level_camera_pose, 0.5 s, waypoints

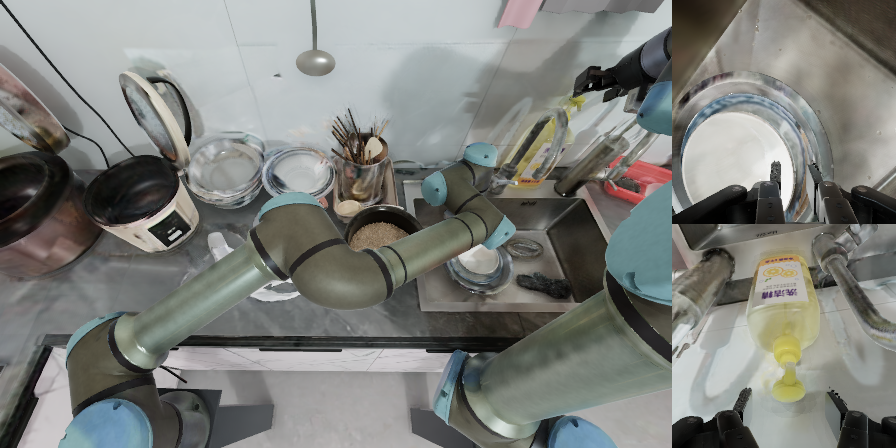R 578 435 601, 12 82 56, -98 0 20, 62. L 381 829 443, 13 97 -22, -63 25 73, 23. Camera 943, -2 86 51, 100 2 0
R644609400512582556402500520062 L595707361513597478437525573023

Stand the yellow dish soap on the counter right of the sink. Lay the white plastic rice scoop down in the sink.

L575671363497597475489524596024
